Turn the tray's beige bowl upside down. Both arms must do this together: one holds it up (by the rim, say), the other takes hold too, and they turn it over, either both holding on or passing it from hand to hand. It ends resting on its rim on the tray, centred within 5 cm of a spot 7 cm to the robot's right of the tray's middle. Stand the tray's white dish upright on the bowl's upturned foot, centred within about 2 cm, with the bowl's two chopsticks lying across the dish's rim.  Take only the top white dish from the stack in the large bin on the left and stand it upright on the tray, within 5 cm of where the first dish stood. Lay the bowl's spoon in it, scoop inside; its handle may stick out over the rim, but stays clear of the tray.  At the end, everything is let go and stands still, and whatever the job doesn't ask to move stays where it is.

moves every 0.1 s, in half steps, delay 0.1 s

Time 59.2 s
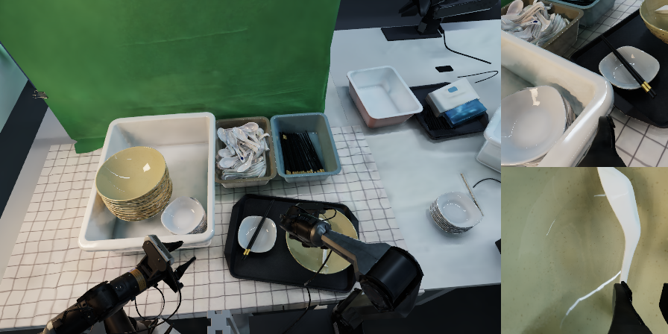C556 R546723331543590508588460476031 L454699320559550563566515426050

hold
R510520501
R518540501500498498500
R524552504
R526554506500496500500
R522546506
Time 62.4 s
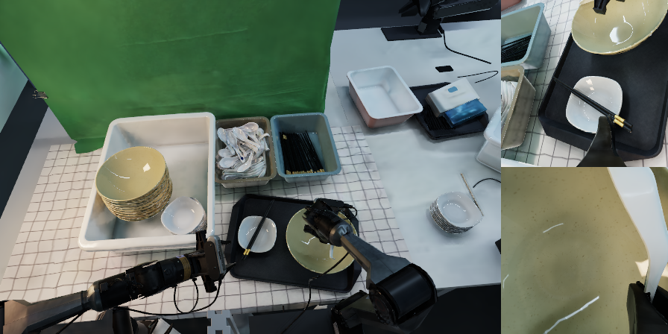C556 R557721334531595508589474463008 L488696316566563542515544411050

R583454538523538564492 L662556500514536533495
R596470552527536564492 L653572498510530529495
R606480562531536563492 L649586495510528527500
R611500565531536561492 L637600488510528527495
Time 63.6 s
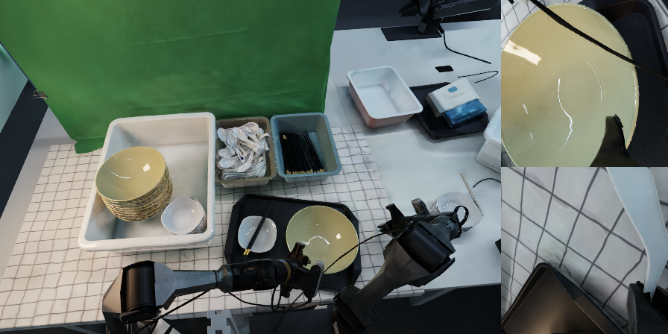C556 R600733349463585537540551424008 L535724314555579528469550419040

R499494510 L498496500
R499494510
R501494510
R499494508
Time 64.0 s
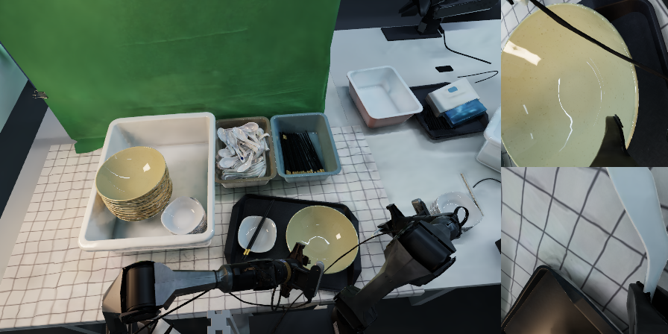C556 R600734349463585538540552424008 L535724314554579528469550420040

R500494506
R502496504
R502496504
R500496502
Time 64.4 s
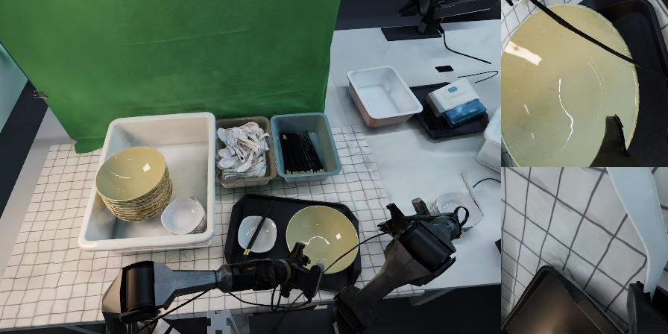C556 R600733350463584539540552425008 L535724314555579528469551420040

hold
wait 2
R498510502510500505492 L514520505
R500522502519502510492 L527536510
R498532500523502512492 L535546515
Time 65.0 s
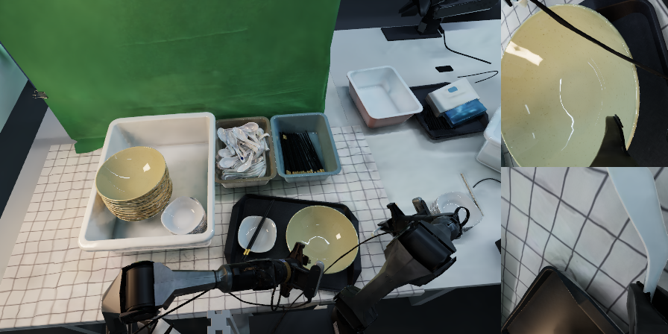C556 R600733351462583542540555427008 L536724314554579528468551420040

R500538498521504512492 L541550517
R502534498514502507492 L539540517
R502532496510502505492 L535530519
R502526496 L527520516
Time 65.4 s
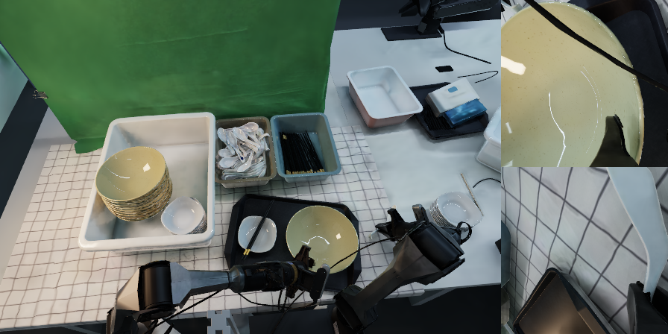C556 R600738351457575551536566434008 L540732315553580528466550420040

R500522494 L521514514
R500516494 L515508511
R500510494 L511504509
R500508494498502500519 L509502509498498496460
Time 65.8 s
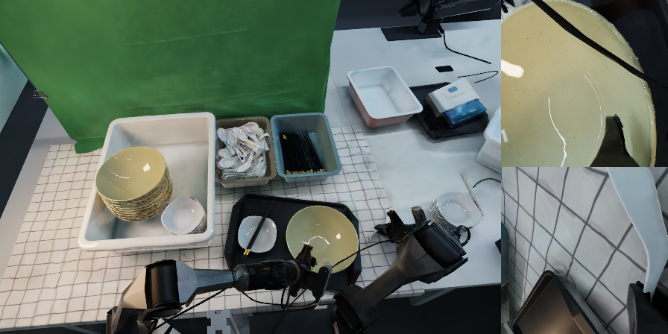C556 R600740351456573552535567435008 L542734316553580528467550420040

R500508494498504500519 L512502507498498496460
R500506494498502500514 L512502507498498496475
R500504496 L508502505498498496494
L506500502
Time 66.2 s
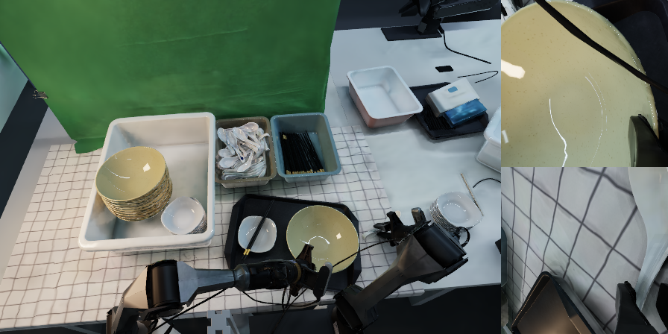C556 R600741350457574552535567434026 L542734317554579528467550420005

L506500500
hold
hold
hold
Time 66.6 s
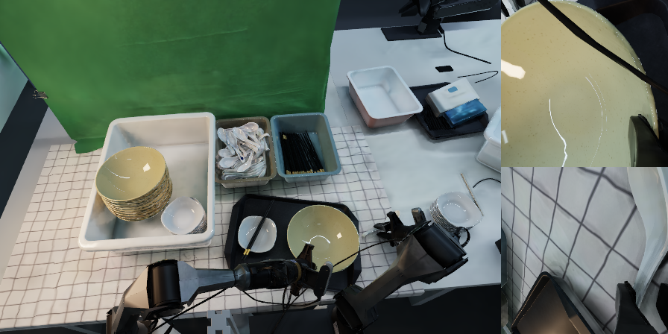C556 R600741350457574552535567434026 L543734317555579528468551420005

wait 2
R507490492 L500474500
R513480485 L498446502
R516470479 L491424509496496496496
R518460479 L487406517495494490496
R504434494 L480388531490486479496
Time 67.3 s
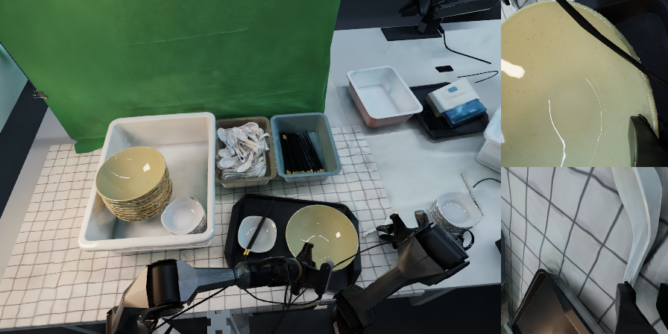C556 R602740348457574552534567433026 L542732317552581527470547417005

R491414509506498498500 L477378544484480471496
R461404533510498501509 L464380553479474464496
R436404551512496501509 L454388555475472462496
R409408565516494503511 L444396550471470462496
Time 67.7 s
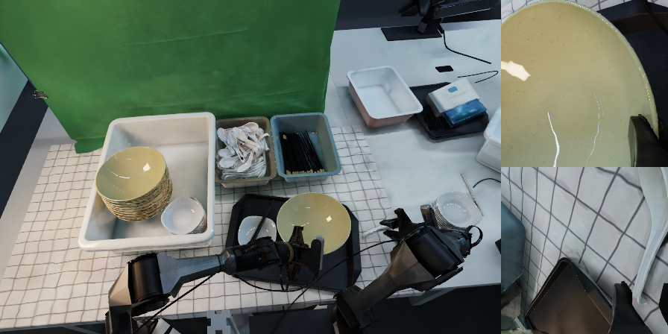C556 R600729349457573554534568435033 L537719325558577525489539409005

R392412570517496507507 L440398548471470460496
R379414563519496513511 L437396541471470460496
R375414557519494515508 L435394539473470458496
R372414544519492515511 L435390533475472456496
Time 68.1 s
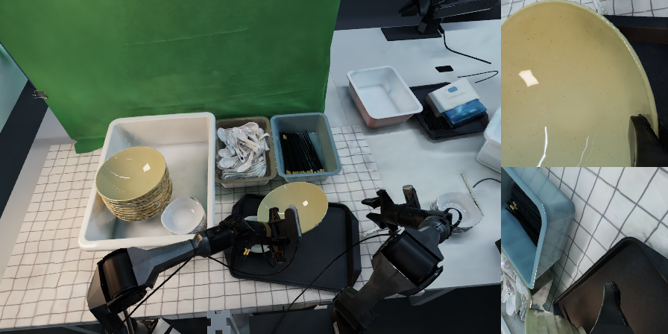C556 R584716359453567558534574442047 L526709334566571523515518403005

R369414534519492517508 L435388531476474452496
R366414518516490521511 L438384527478474450496
R367414508516490523508 L438380525482476448496
R366414494514488525511 L436378519482476446496
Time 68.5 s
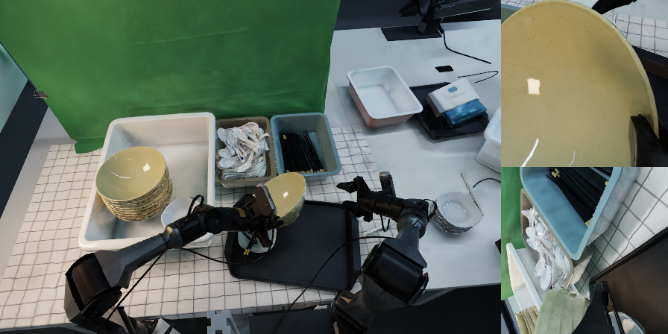C556 R563704364444557560530582451062 L516696339577559524534495406005

R365414482514484527508 L433378513484478447496
R368416468512482529511 L428382500482480446496
R367416456510478531507 L425386490480484446496
R370416440507476535510 L422392476476488448496
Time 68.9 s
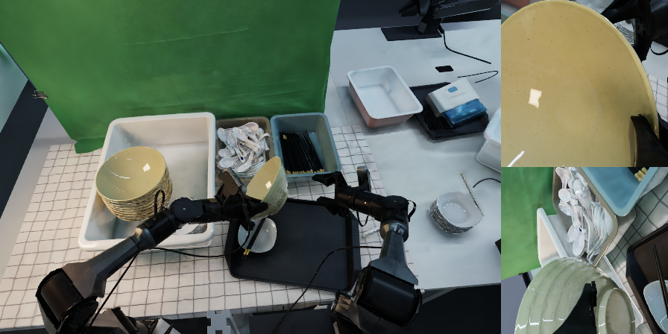C556 R542693361432545558523588459076 L505681345585541532546471416005

R375416430505474535508 L421396464474490448496
R382418417503472536511 L420400450472494448496
R387420407501470536508 L418402442472496446496
R394422398499468536511 L421406430470500444496
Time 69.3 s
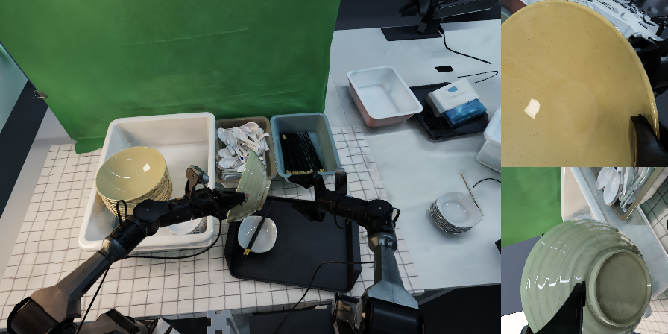C556 R523682351418530549512592463090 L490668344589524539545446429005

R400424390499466534508 L424410422470502444496
R434444423500476524500 L453430434483506459496
R467464455501486514500 L482450448496508476496
R489480481501494508500 L501464462503510486496
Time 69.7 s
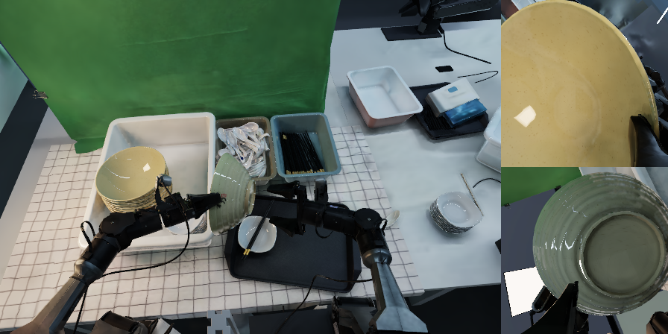C556 R510673338408518536504593464099 L478659338590509542534425443005

R493486487502496506500 L504470468505510490496
R495486490 L504470470507510492496
R495486490 L504470470507510492496
R495488492 L504474474507508492496
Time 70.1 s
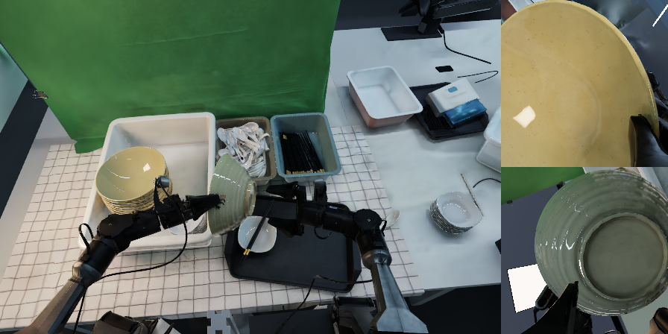C556 R509673337408516535502593464099 L478658337591508541532424443005

R496492494 L503482484504506494496
R498496498 L503490492
hold
hold
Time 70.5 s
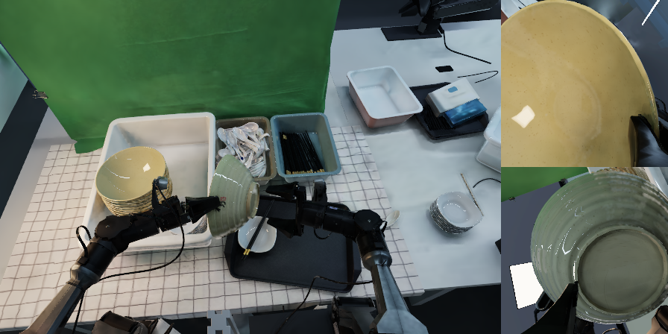C556 R509672336407515534502593464099 L479655334592504538528424441005

hold
R485498509506500496500
R471498518515502493500
R464500525517504493500
R463504533512506495500
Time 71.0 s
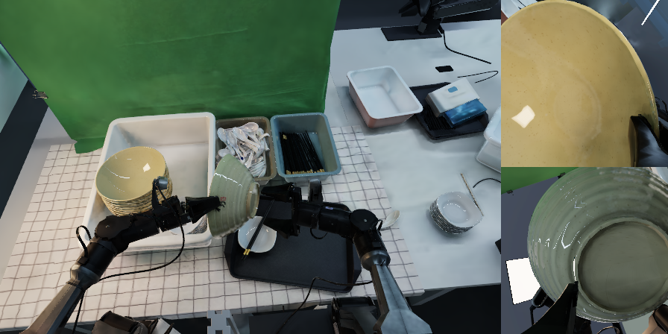C556 R505671336407514533503595468099 L479655334592504538528425440005

R467506532506506496500
R472508528502504498500
R480508525
R486508521
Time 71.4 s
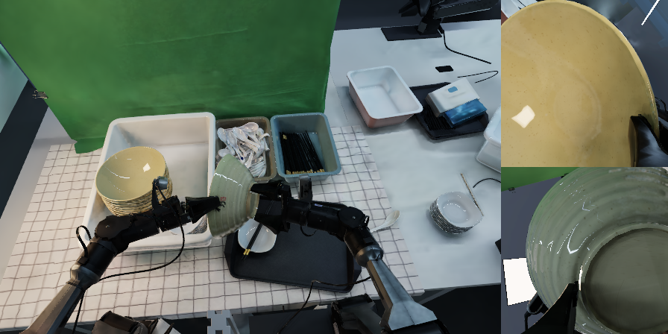C556 R500671338407514534504596472099 L479655334592504538528425440005

R493504515
R497504514
R499506514
R501506514
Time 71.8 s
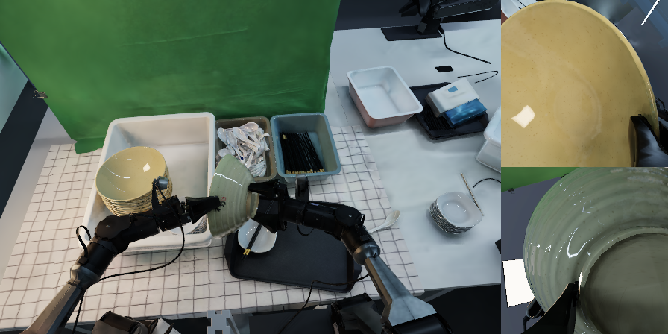C556 R498672339407514534504596472099 L479655334592504538528425440005

R501506514500504496460
R501504510500504498460
R502502506500502498460
R502504506500502498460
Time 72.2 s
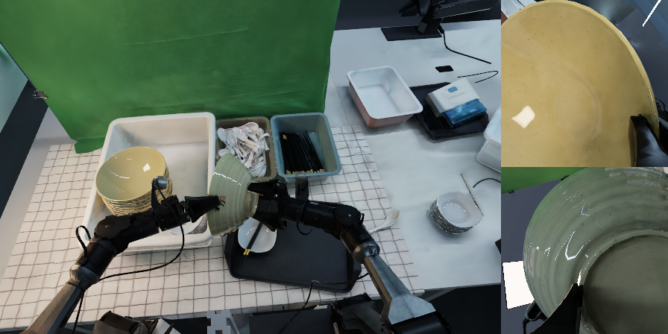C556 R498672340407514535504596472092 L478655334592504539528425440005

R502504506500502498460
R502502504
R500502504
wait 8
L500500498500500500536
L500500498500500500536
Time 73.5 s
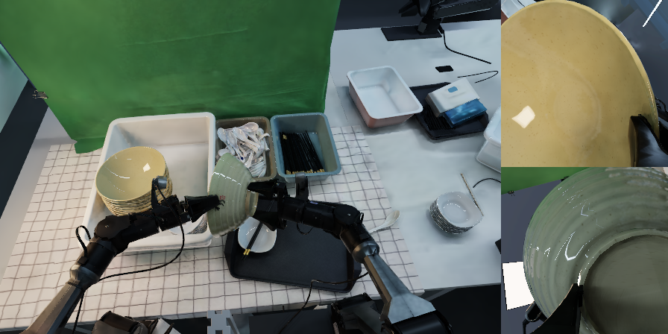C556 R498672340407514535504596472092 L478655334592504539528425440009

L500502500500500500526
R500492494 L498504504500498502507
R500490494 L472506494
R498492494 L447506482
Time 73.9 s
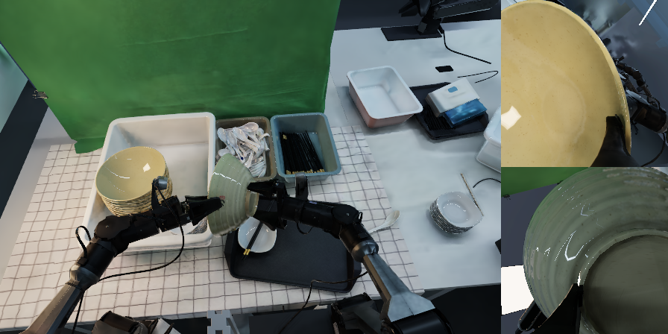C556 R498673341408516536506596472092 L479654333593503537527425440040

R518500499500502496490 L438506469498492502500
R540510505501506488490 L445514464498490504500
R551532518500512476490 L459524479495488508500
R550542522499514466490 L470538498495484514500
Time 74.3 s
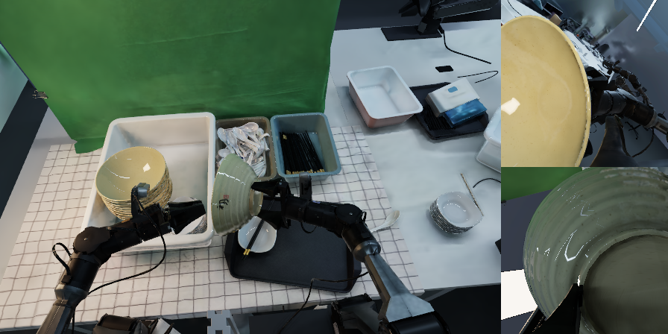C556 R502676343410521538510595471092 L470650327592500540527426438040

R550556532497514456490 L489560535494482526500
R555562542498518448490 L503576562497478534500
R565566545498520444490 L521602594500478548500
R571570546494520443490 L535620615503480560500
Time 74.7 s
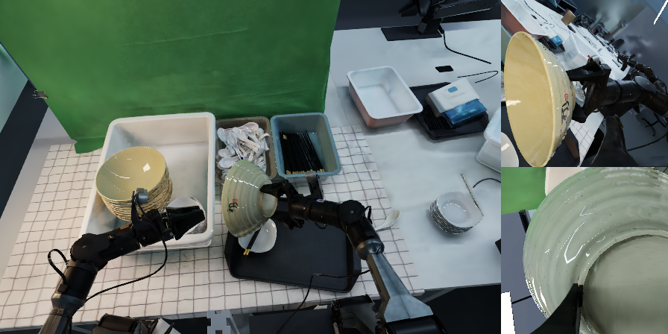C556 R509685346421543543531589468092 L470656328589510544538431439040

R575568536490516441490 L546638610506484573495
R580564530490514441490 L549648594508488577495
R585558519488512441490 L545648570508494577495
R587552513486510441490 L542640551510500577500
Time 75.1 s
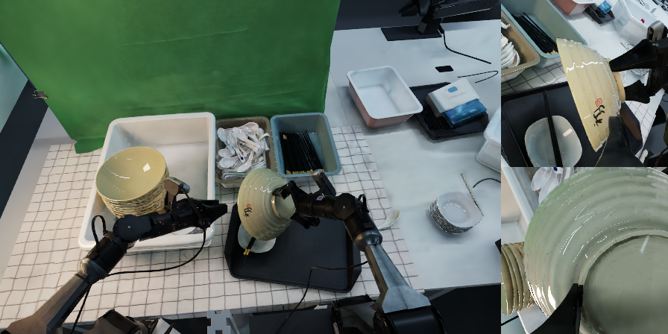C556 R521696351443570543556572459092 L479678341578541546562451439035

R588544501482506442490 L541628537516504573500
R591538491478504444490 L544616527521508572500
R592532481476500444490 L551608516529514570495
R590524475474500446490 L556600508535518571495
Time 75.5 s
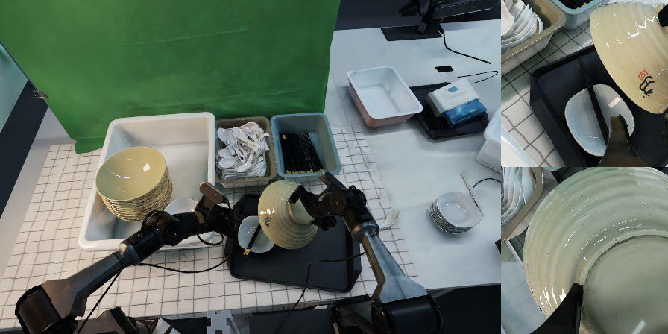C556 R534704350469589534575545450092 L487699344558567545572483432033

R580522472474498450490 L553600492538524577500
R568522471473498454490 L550600478538528581500
R544530475475498462490 L541596463539532587500
R526536480478498470490 L534590450539534587500
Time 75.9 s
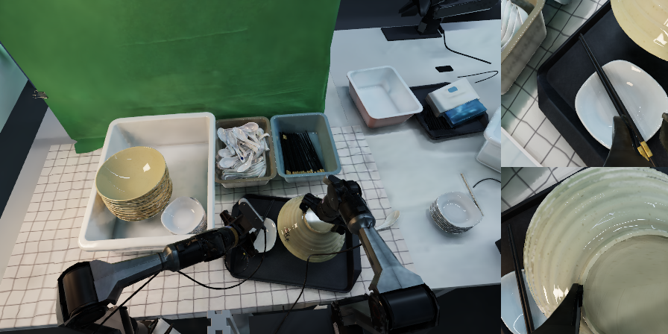C556 R545708344493598517584515447092 L496714340534579552558526423030

R505544490485500481490 L524584448538532581494
R490550495491502487490 L518578451536530575494
R490556499497502492490 L511578467528522556500
R494556504 L506580478523518540500
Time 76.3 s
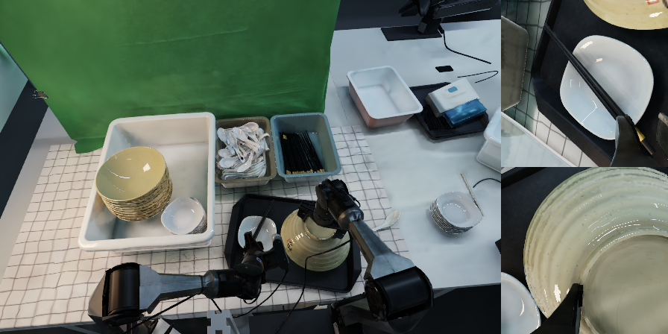C556 R544715342503600507585501447092 L500727330509578562524558422024

R502536506 L502558494514510523500
R503518508 L500534502509506511500
R505506508 L495520508506504506500
R506504506 L495514508504504504500
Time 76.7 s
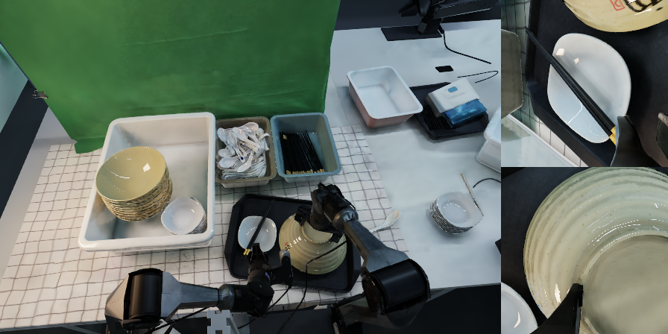C556 R543721342503600507584501446092 L501734327504575566513565425024

R506504504 L495514508504504504500
R506504504 L495516508504504506500
R506504504 L496514506
R504502502 L498510504
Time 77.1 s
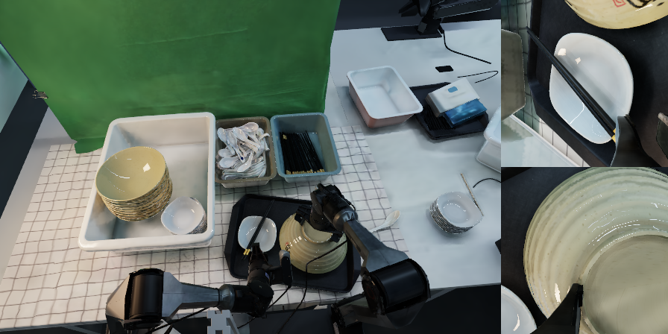C556 R544721342504600508585501447092 L501734328503574567511567426024

L500506502
hold
hold
hold
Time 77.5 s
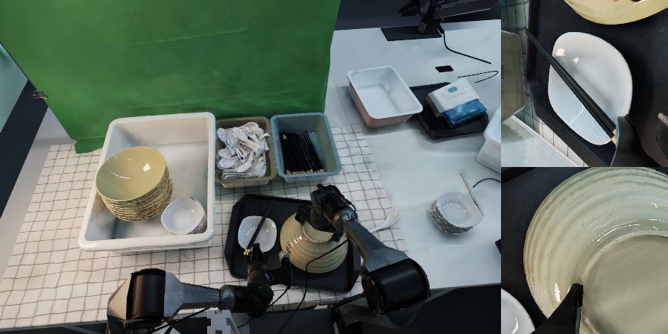C556 R544721342505600508585500447092 L501735328503574568510567426024

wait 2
R500506500
R500512500
R498514500
R498516500
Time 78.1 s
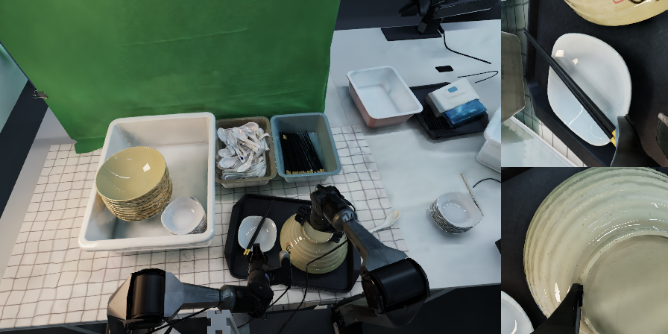C556 R544722342505600508585500447092 L501735328503574567510567426024

R500518500
R500512500
R500510502
R500510500
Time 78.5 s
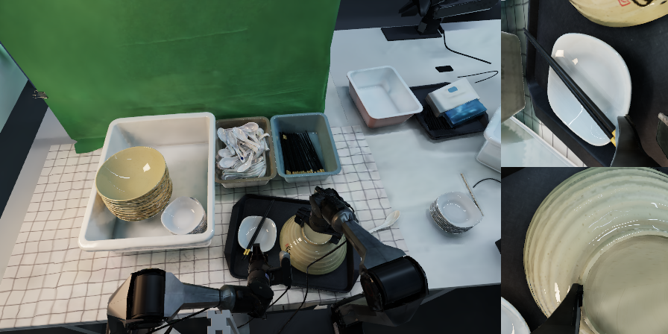C556 R544724342505600508585500447092 L501735328503574567510567426024

R500512500
R500516498
R500514496496500500514
R502510494496500500508
